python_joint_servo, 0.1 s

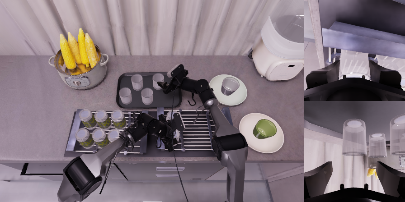R joints 10 130 -113 63 39 -76, 587 -73 111, 61 65 -46, -73 68 -1, 82. L joints -46 116 -97 -20 53 39, 305 -98 64, 12 -48 -87, 97 23 1, 56. Camera 10 -11 859, 51 1 -86, -1 -100 -1
right.servo_j([0.173, 2.276, -1.967, 1.098, 0.675, -1.323])
right.gripper.move(0.082)
left.servo_j([-0.797, 2.022, -1.695, -0.342, 0.922, 0.686])
left.gripper.move(0.056)

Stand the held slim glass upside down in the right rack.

right.servo_j([0.175, 2.286, -1.972, 1.099, 0.672, -1.322])
right.gripper.move(0.083)
left.servo_j([-0.798, 2.023, -1.697, -0.341, 0.924, 0.685])
left.gripper.move(0.044)
